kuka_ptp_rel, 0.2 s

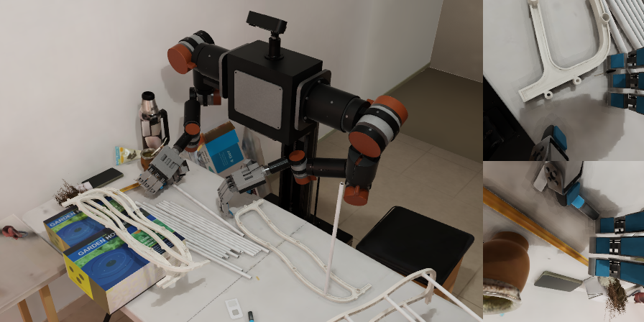R joints 80 -79 46 84 -96 -30 -117, 318 -365 21, 5 -63 -77, -97 16 -20, 36, tips -99 -61 139, -106 -121 140, -70 -123 129, -44 -138 126. L joints -66 -102 -23 74 -75 38 -86, 149 -20 38, -16 12 -98, 99 -4 -17, 92, tips -103 50 143, -126 157 144, -100 178 142, -67 186 140. Camera 1417 1106 1380, -62 -55 -56, -67 75 0

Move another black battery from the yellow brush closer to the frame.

R: GRIP(34.9)
L: PTP_REL {A1 -0.16, A2 2.01, A3 -0.64, A4 3.52, A5 -3.73, A6 -4.33, A7 4.18}
L: GRIP(92.2)
